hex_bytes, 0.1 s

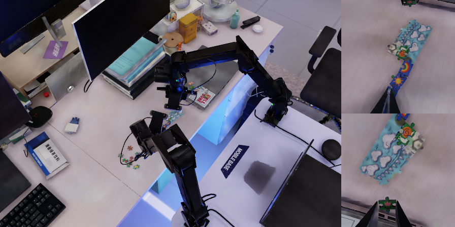R 28 1176 835, 1 100 2, -98 1 18, 19. L -44 1206 707, 24 63 73, 95 0 -31, 0. Camera 1219, 0 84 55, 100 0 0

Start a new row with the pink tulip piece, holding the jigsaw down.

80D81A8207FB803634D97800800800800800800FFF
